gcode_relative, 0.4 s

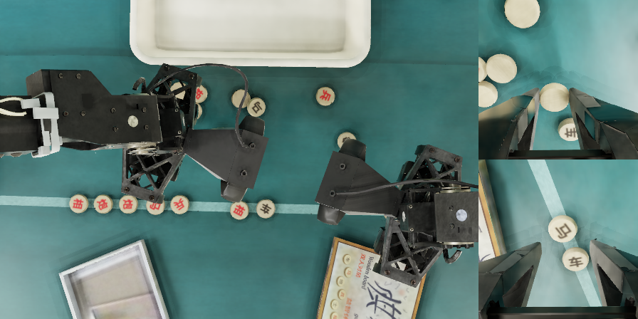R -25 -191 34, -1 1 -100, 94 -34 -1, 37. L 61 95 27, 1 -3 -100, -96 29 -2, 21. Camera -10 2 863, 5 1 -100, 2 -100 -1

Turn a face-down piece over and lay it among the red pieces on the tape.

T1 G91 G1 X-1.7 Y31.0 Z41.3 A24.1 B4.6 C-4.5 S44.7
T2 G91 G1 X-19.4 Y-20.3 Z42.4 A-24.9 B-6.4 C-7.2 S10.5
